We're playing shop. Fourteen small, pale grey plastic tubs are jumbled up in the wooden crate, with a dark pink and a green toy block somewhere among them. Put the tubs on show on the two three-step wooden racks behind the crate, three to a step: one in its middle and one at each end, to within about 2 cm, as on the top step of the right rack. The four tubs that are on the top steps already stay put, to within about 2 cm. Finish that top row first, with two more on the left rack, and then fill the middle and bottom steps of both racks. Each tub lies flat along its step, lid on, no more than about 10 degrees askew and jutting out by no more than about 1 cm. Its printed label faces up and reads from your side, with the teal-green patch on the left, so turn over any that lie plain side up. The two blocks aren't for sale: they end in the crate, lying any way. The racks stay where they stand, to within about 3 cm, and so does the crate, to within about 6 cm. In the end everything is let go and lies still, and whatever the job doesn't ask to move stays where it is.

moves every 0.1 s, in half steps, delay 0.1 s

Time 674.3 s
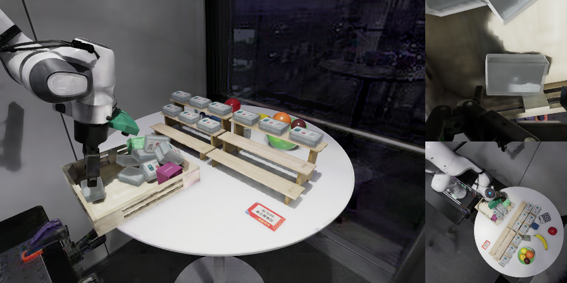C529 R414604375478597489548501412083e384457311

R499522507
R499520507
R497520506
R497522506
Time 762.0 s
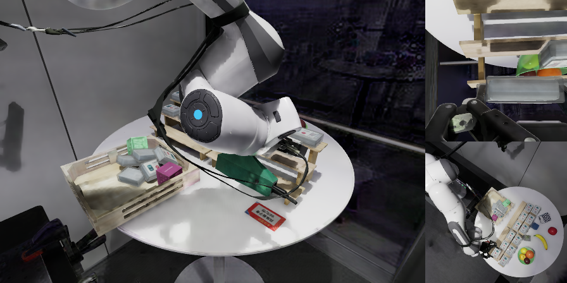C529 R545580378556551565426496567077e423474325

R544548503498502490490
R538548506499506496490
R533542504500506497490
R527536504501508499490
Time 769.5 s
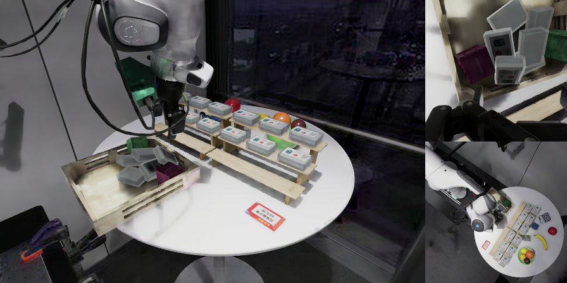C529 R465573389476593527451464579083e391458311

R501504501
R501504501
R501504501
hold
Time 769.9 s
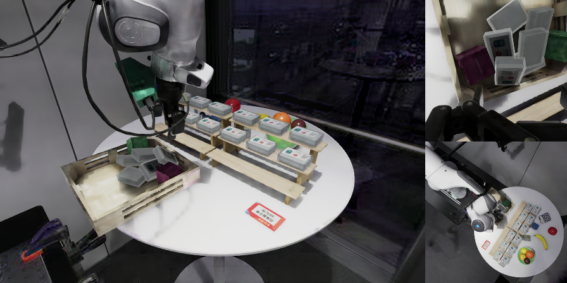C529 R465574389475593527451464579083e391458312

hold
hold
hold
hold
R494518506499500499486
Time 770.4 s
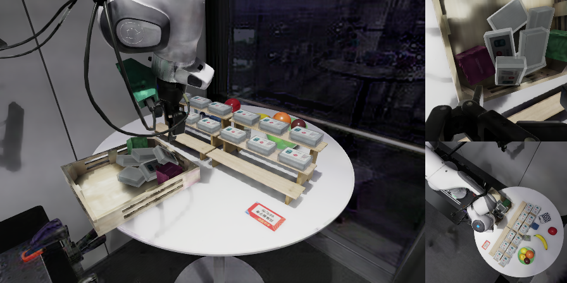C529 R465574389475593527451464579083e392458312

R489540512499500499486
R481568520500498497487
R476594527499500496500
R475598526
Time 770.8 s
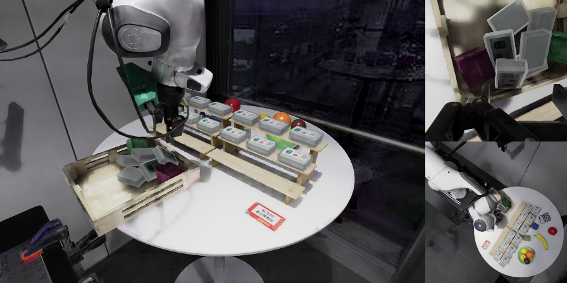C529 R464578390475593525450465579069e393459314

R474590527
R479568522504502496500
R486548517507500496500
R488536513507500496500
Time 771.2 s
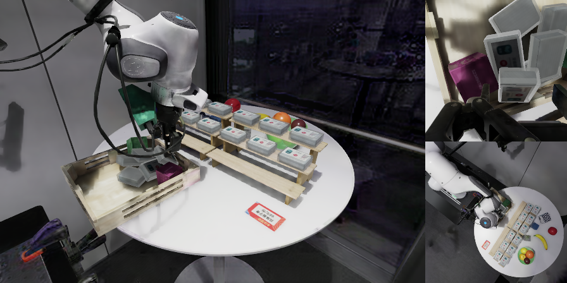C529 R461591394475594523450467580069e398461320

R488530513507502496500
R487530510507502496500
R486530512507502496500
R487524507506502497500
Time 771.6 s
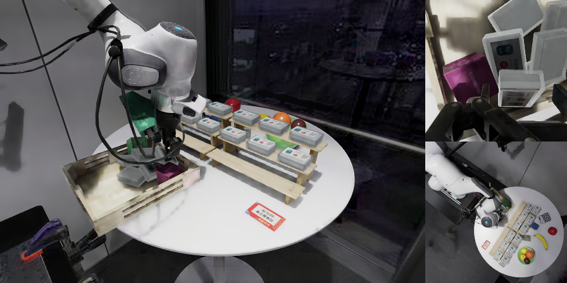C529 R460595395475594523450467580069e400462322

R490516504506502497500
R494510503506502497500
R494504503507502496500
R496504504507500496500
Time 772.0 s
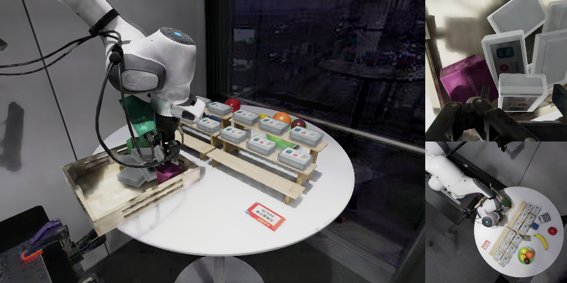C529 R459597395475594523450467580069e400463323

R494504503507500496500
R494504500
R494502497
R496500496
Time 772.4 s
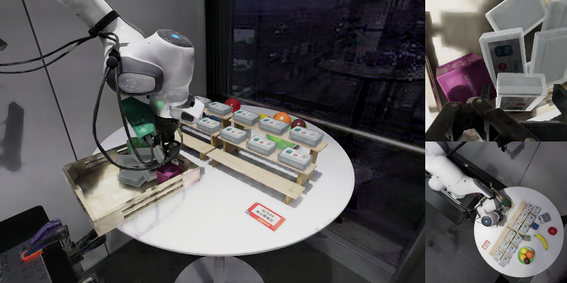C529 R459598396476594525449466579069e400463323

R499496496
R500494497
R500492497
R499492499
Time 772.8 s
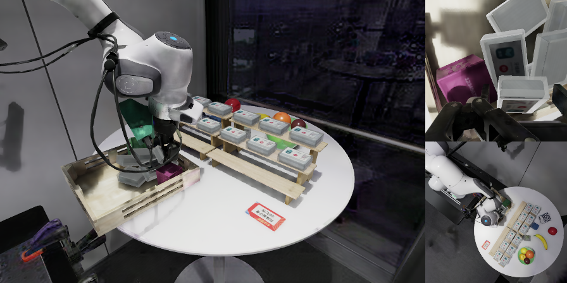C529 R459599396477594526449466579069e400463323

R499492499
R497492500
R497494500
R496496499
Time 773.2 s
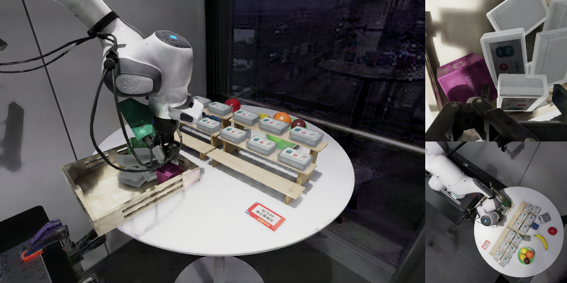C529 R459598396477594526449466579069e400462323

R497498497
R497500497
hold
hold
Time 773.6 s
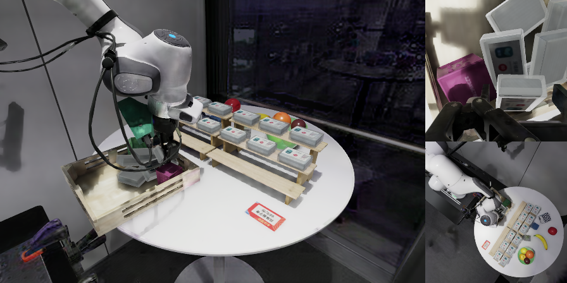C529 R459597396477594526449465579069e399462323

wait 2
R500500500499500501460
R500500500499500501460
R500500500499500501460
R501500501500502500460
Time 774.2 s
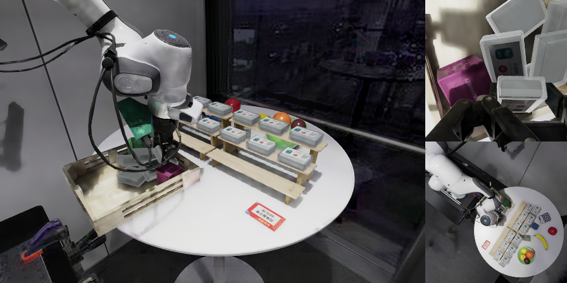C529 R458598396477594526449465579053e399462323

R501500501500500500460
R501500501500500500460
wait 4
R490478493
R480456486
R477424483
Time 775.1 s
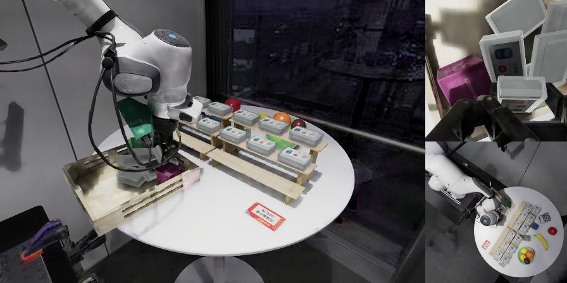C529 R458596396476593526449465578053e398461321

R480400478
R487404476
R494418477
R497452480496502496490
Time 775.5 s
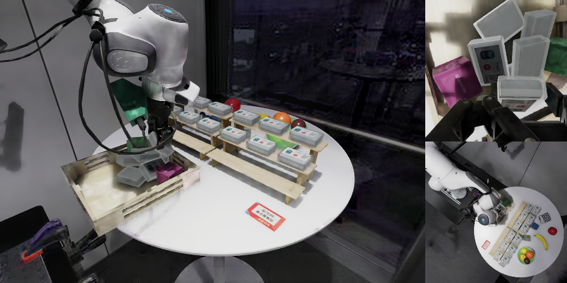C529 R456582396475593528449463578053e393459315

R501484482494502497490
R503504483493502496490
R503512483491500497490
R504512484494500497490
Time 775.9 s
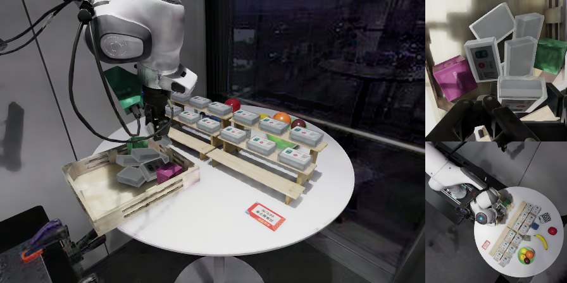C529 R455579395476593528450463578053e390458312

R504510487494500497490
R505506491
R507504493
R506502497
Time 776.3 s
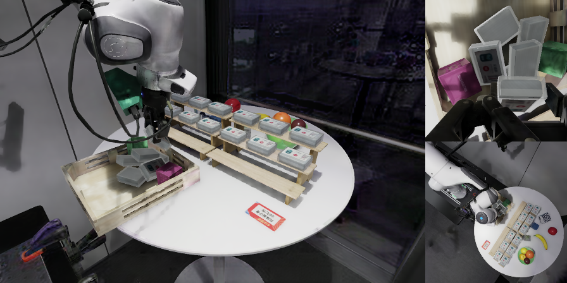C529 R455580393476594526449465579053e390458312

R506502500
hold
hold
hold
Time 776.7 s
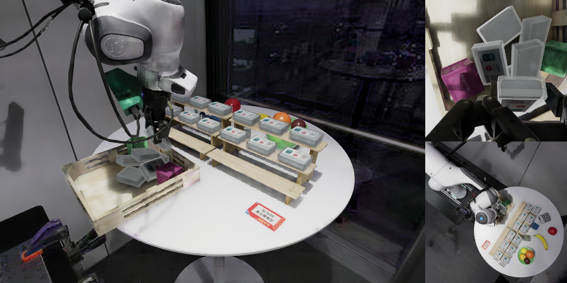C529 R456580393476594526449465579053e390458312

hold
hold
hold
hold
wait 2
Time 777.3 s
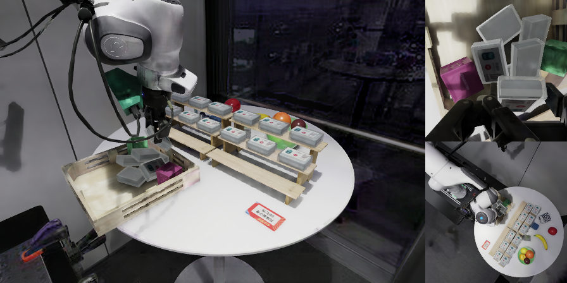C529 R456580393477594526449466579053e390458312

hold
R512502484503496500490
R525504471504492499490
R551504441513476496490
R572506419521462493490
R587506401532444489490
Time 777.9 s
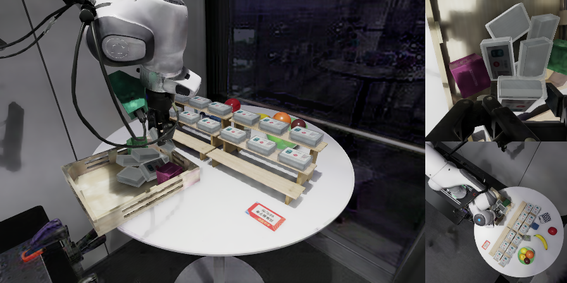C529 R460580389478594527444465575053e390458311

R590508395541432489490
R589508405548426488490
R588508418552424483490
R586510433552426481490
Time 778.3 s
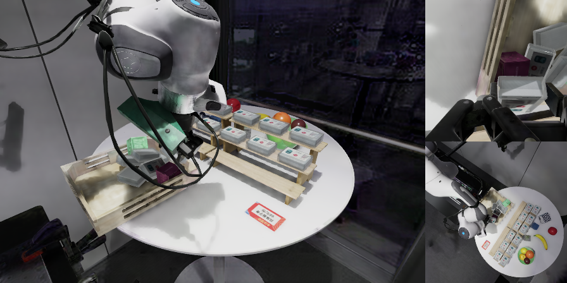C529 R473582370476590535420461546053e395458310

R585514440553426479490
R581522450552430478490
R581526453550434476490
R576536459548442476490
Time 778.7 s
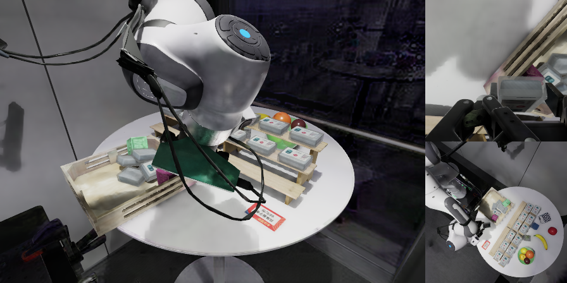C529 R483585358471584545406465505053e405461311

R571540463545446477490
R565546471543452478490
R560550475541456478490
R553554482539462479490
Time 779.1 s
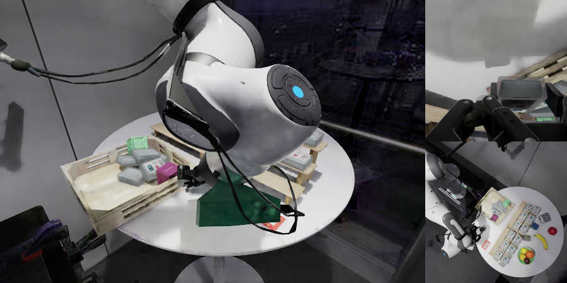C529 R491592349468579552406478474053e417467312

R548556488535466481490
R542556496532472484490
R537554502529476484490
R533548509525480488490
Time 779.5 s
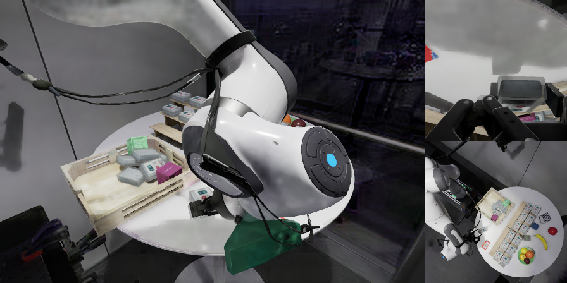C529 R496603344465575557411492456053e428475313

R528544511524484490490
R526536514518490493490
R523532514515494495490
R522524515514498497490
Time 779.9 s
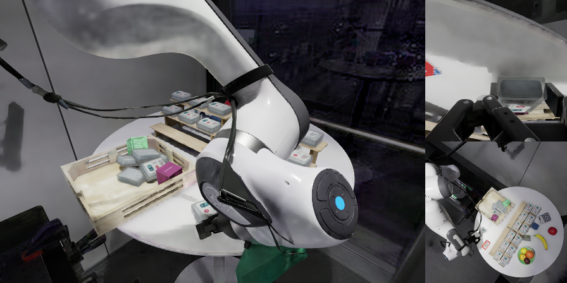C529 R497610343464573558413497450053e434480313

R520518517511498497490e524522490
R520508517511498497490e518516490
R519502515510500496490
R519500510507498496490
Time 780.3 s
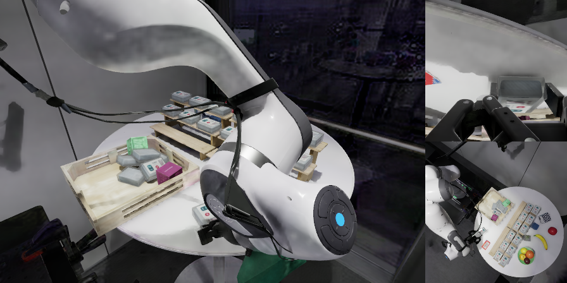C529 R498613344464571560413498450053e436482312

R517500508507498496490
R517500508506498494490
R516500507507498496490
R513500507506498497490
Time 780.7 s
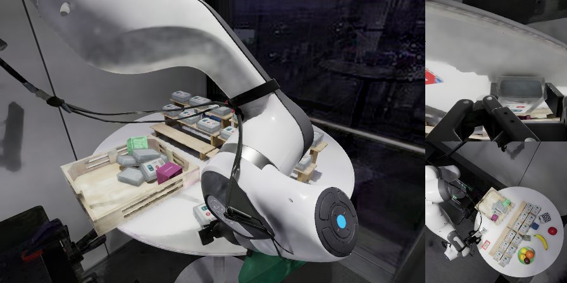C529 R498612344464571560414499450053e436482312

R510500507
R506500506
R501498504
R500496503
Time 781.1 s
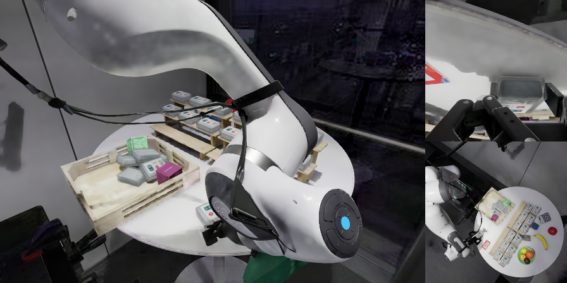C529 R500613345464571561414501449053e437483312

hold
hold
hold
hold
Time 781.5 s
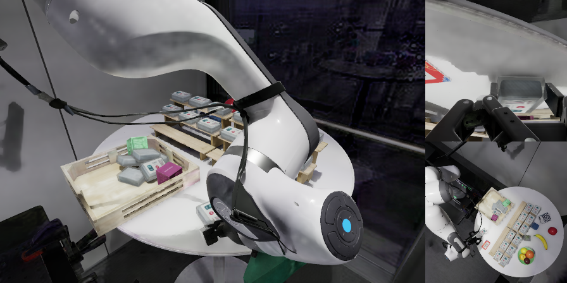C529 R500613345464570562414501449053e438483312

hold
hold
R499498499500502500531
R499498499500502500531
R499500499500500500531
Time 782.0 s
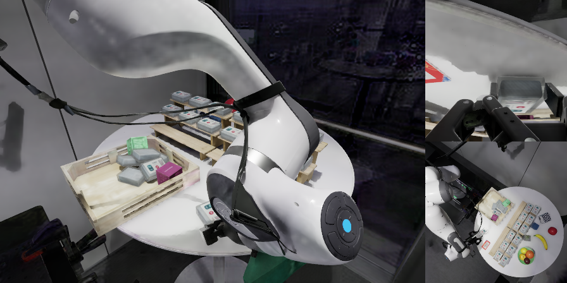C529 R500613345464570562414501449056e438483312

R497500497499500499524
R497500500499500499512
hold
hold
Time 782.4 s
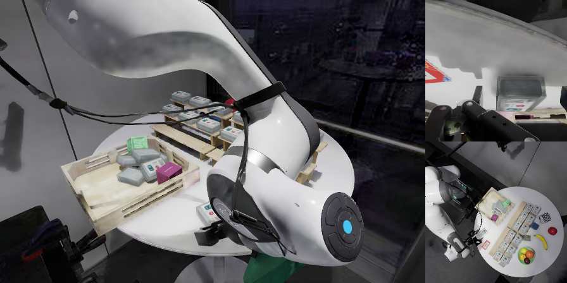C529 R500613345464570562414501449083e437483311

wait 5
R501482493
R504466487
R510456481494506500500
R514450477489512503500
R504450482482532505500
R494454486476550505500
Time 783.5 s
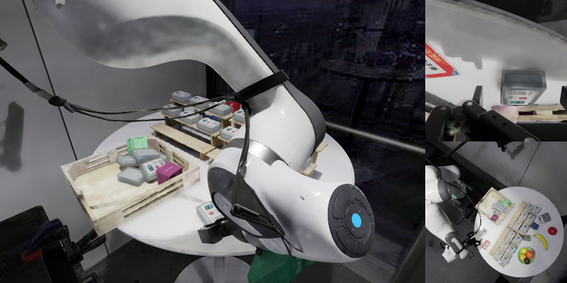C529 R504608342469572562411501454083e434480311

R482460499480568500500
R470462510487582496500
R459464513494592497500
R452466512497596500500
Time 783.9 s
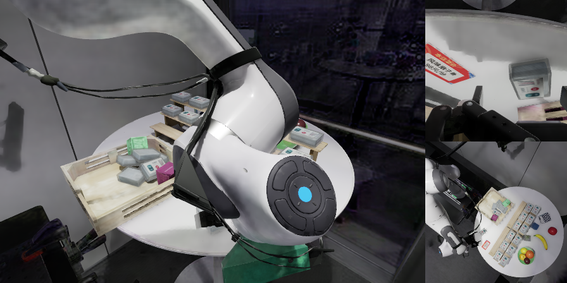C529 R505605343490577563401500484083e425473311

R451466511489596512500
R454464514479594522500
R465464519472584529500
R475462526468574530500
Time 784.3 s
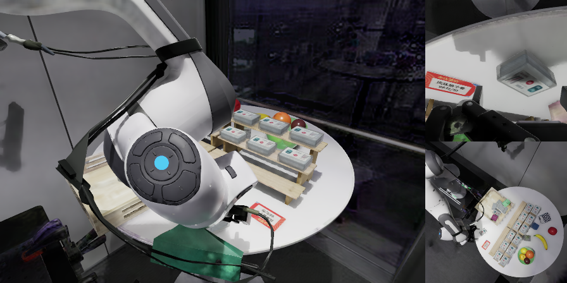C529 R499603343515582555405496532083e411464311

R481466523468562527500
R488472516469556523500
R490476510472552517500
R489478509475550515500
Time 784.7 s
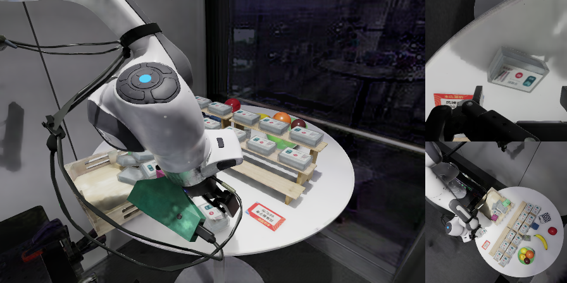C529 R496600346517593532423492564083e403461312

R489478509479548510500
R487478507482546505500
R492480506487542499500
R492484506493536496500
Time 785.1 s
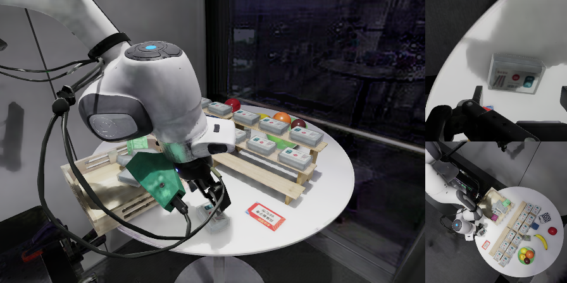C529 R494599347518597518438497579083e401460312

R497496506497524494500
R503506506499514496500
R507506504499508496500
R509502503
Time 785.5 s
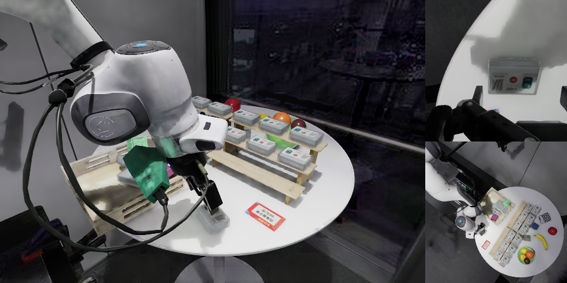C529 R493599347521597514448499585083e399460312

R511500503
R511500503
R513500504
R513500504
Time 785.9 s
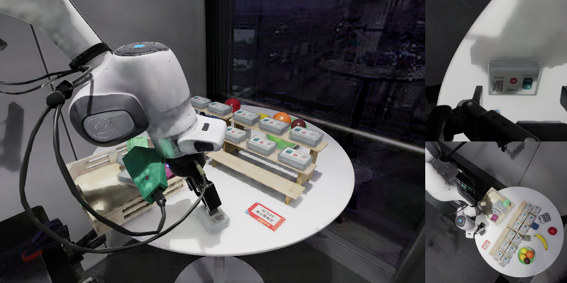C529 R493599347522597514449499586083e399460312

R510500504
R509502503
R509502503
R507504501
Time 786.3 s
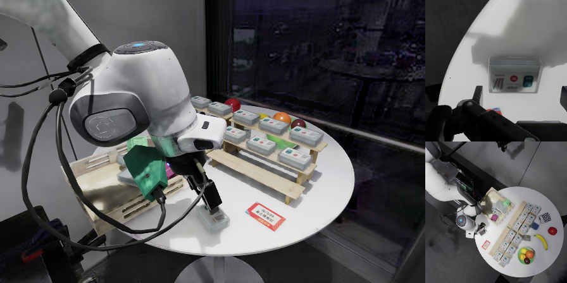C529 R493599348523597513450500586083e399460312

R507504501
R507502501
R506502503
R504500501
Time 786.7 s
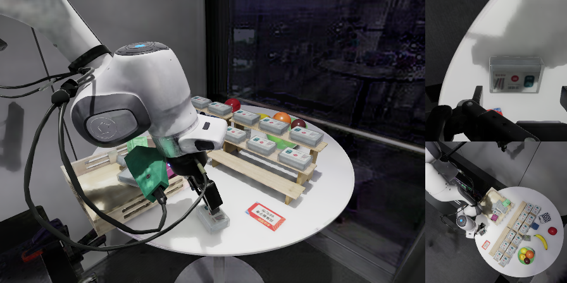C529 R494599348523597513450500587083e400460313

hold
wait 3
R501518504
R504536507
R507548510
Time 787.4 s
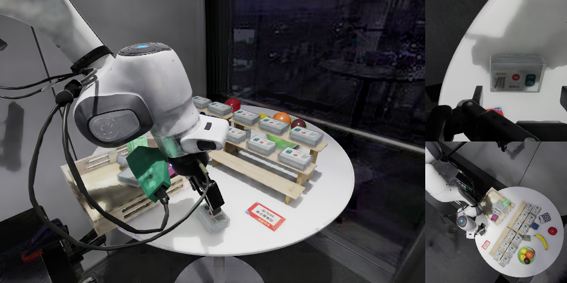C529 R494601348523597512450500587083e402461314

R512554514
R513546512
R513536507
R511524503
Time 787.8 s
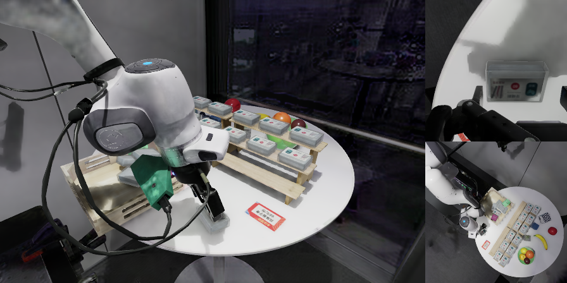C529 R495607349522597512451501587083e406463318

R508514500
R507506498
R504504499
R504502499
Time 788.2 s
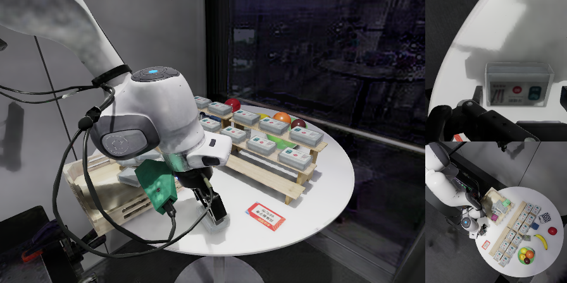C529 R496609350522597511451501587083e409465320

R503504500
R503504500
R503506500
R504506499
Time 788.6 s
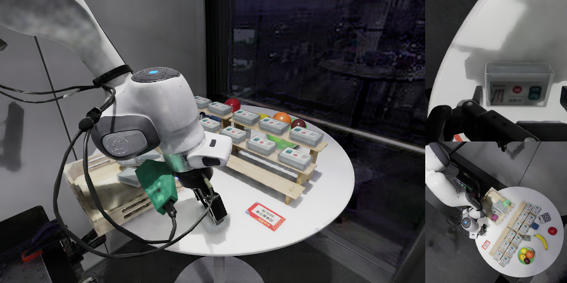C529 R496610350522597512451501587083e409465320

R503506497
R503506497
R503506497
R504506499
